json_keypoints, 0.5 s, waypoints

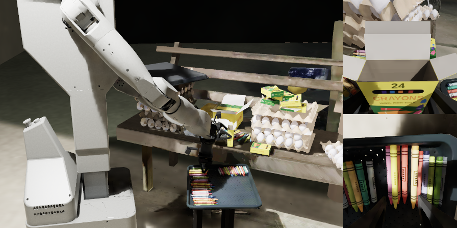R 538 -107 -52, -11 -5 -99, 26 96 -8, 44. L 717 50 57, 92 -28 -26, -29 -96 0, 71. Base. Camera 88 -1737 856, 16 93 -34, 98 -17 0
{"right": {"points": [551.2, -100.8, 67.3, 529.9, -137.9, -49.3, 546.7, -76.3, -54.3]}, "left": {"points": [606.4, 83.8, 88.1, 704.4, 7.1, 56.8, 730.4, 93.9, 57.0]}, "base": [0.0, 0.0, 0.000]}

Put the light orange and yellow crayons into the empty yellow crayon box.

{"right": {"points": [552.5, -98.8, 62.1, 530.8, -136.0, -54.5, 548.3, -73.3, -59.5]}, "left": {"points": [605.6, 84.3, 86.3, 704.0, 9.7, 54.6, 728.9, 91.8, 54.9]}}
